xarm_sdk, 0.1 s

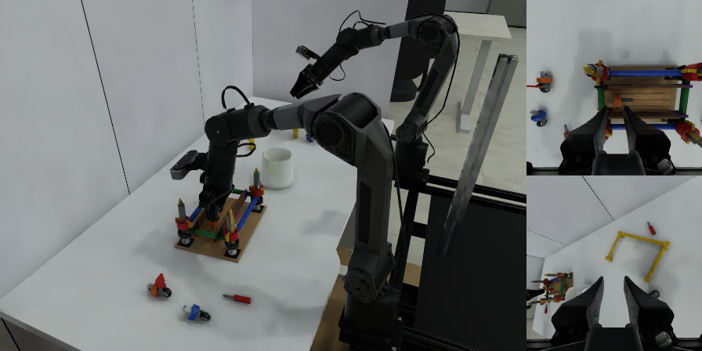R 358 -293 175, 61 35 -71, -8 -87 -49, 32. L 353 247 93, 18 2 -98, 11 -99 0, 26. Camera -31 842 643, 34 -77 -55, -91 -41 0
right.set_servo_cartesian([358.5, -292.8, 174.6, -145.2, -29.9, -24.4])
right.set_gripper_position(271)
left.set_servo_cartesian([352.8, 246.8, 93.4, -179.8, -10.5, 6.1])
left.set_gripper_position(224)

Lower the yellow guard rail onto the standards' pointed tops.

right.set_servo_cartesian([364.7, -314.3, 153.2, -141.1, -24.6, -30.2])
right.set_gripper_position(266)
left.set_servo_cartesian([352.8, 246.8, 93.3, -179.8, -10.5, 6.1])
left.set_gripper_position(235)
